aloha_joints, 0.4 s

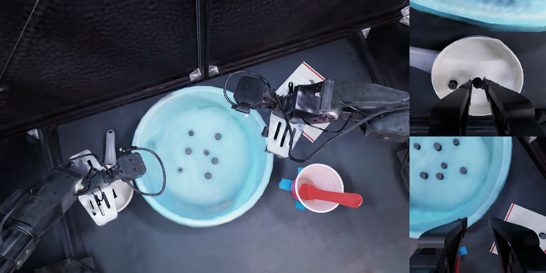R joints -31 12 4 -2 61 10, 235 -78 128, 14 18 -97, 77 -63 0, 30. L joints 54 -1 41 0 52 43, 220 308 38, -3 2 -100, -99 -17 3, 13. Camera 132 98 751, 19 -6 -98, -31 -95 0
[0.935, -0.023, 0.712, -0.003, 0.909, 0.755, 0.21, -0.540, 0.208, 0.071, -0.033, 1.056, 0.171, 0.49]

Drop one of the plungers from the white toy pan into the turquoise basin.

[0.801, -0.078, 0.433, 0.003, 1.207, 0.614, 0.00, -0.728, 0.043, 0.431, -0.001, 0.848, 0.036, 0.50]
